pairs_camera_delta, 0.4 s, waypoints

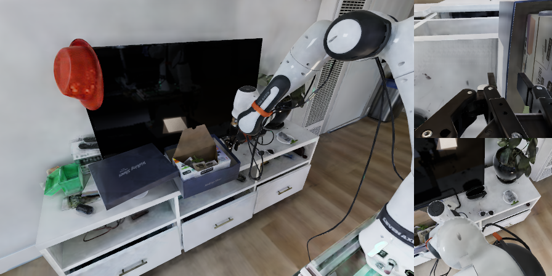R 134 57 1040, -9 76 65, -89 23 -39, 31. Camera 1229, 1 -85 -53

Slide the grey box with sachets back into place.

position x=-10 y=+13 z=+21 rotation rx=+0.8 ry=-0.1 rz=-0.7 grip=+1
